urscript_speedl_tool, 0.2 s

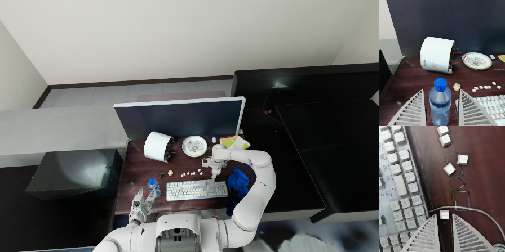R 149 1315 620, -2 100 0, 15 0 99, 24. L -270 1083 424, 3 50 86, 100 0 -3, 60. Camera 1339, -2 76 65, 100 3 0

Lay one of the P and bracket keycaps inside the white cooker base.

speedl(in_tool([0.000, -0.001, 0.016, 0.00, 0.00, 0.00]), a=5) # right
rq_move(203) # right
speedl(in_tool([0.000, 0.000, 0.000, 0.00, 0.00, 0.00]), a=5) # left
rq_move(124) # left
